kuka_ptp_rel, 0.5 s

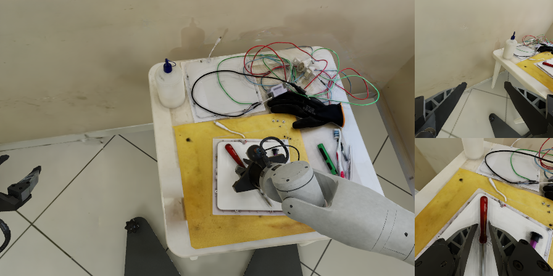R joints -64 -38 24 -113 70 35 -33, 391 -86 39, 51 30 -81, 50 -87 -1, 27. L joints 104 -73 -141 -113 16 36 -81, 364 410 208, 77 -28 -58, -37 -93 -3, 82. Camera 120 25 846, 40 -3 -92, -6 -100 0

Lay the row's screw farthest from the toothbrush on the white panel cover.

R: PTP_REL {A1 20.20, A2 -5.40, A3 -1.61, A4 8.63, A5 32.78, A6 22.88, A7 -14.30}
R: GRIP(17.6)
